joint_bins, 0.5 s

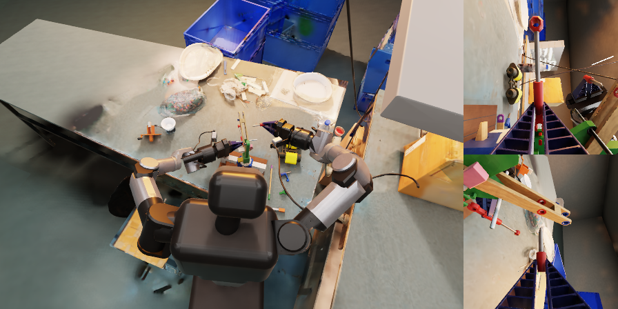R joints 69 -149 -47 -85 125 44 61, 545 -131 247, 44 86 -28, 34 12 93, 13. L joints -64 46 -86 -72 50 -38 -22, 509 -34 132, 49 -87 -1, 0 -1 100, 13. Camera -172 -22 1221, 49 3 -87, 8 -100 1

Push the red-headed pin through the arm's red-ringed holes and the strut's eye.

128 128 128 128 128 128 128 0 132 131 130 118 129 131 133 0
